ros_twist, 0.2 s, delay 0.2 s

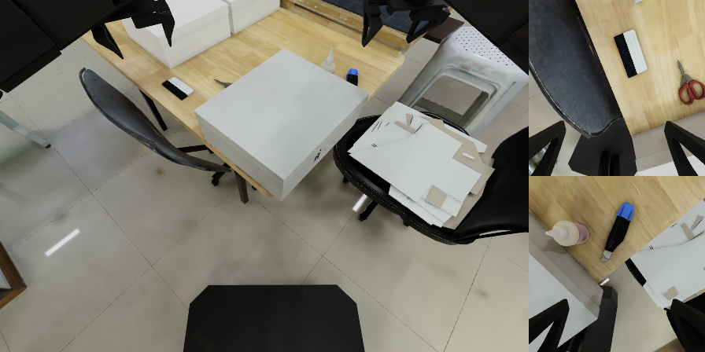R 726 -239 181, 17 3 -98, 14 -99 -1, 99. L 708 282 178, 16 7 -98, 43 -90 0, 99. Base. Camera 218 26 473, 50 0 -87, 0 -100 -1

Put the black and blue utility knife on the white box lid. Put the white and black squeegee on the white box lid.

right_twist: {linear: {x: 0.000, y: 0.000, z: 0.000}, angular: {x: 0.00, y: 0.00, z: 0.00}}
right_gripper: {position: 0.099}
left_twist: {linear: {x: 0.000, y: 0.000, z: 0.000}, angular: {x: 0.00, y: 0.00, z: 0.00}}
left_gripper: {position: 0.099}
cmd_vel: {linear: {x: 0.047, y: 0.001}, angular: {z: 0.01}}
